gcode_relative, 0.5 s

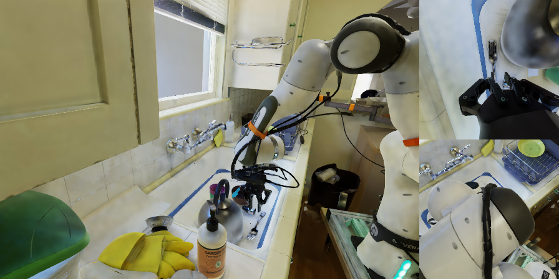R 383 -182 85, -10 18 -98, 91 -38 -16, 35. Camera 416 559 636, 21 -92 -33, -97 -24 3

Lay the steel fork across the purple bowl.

G91 G1 X-8.7 Y-3.9 Z-11.1 A-0.6 B2.4 C4.1 S35.0
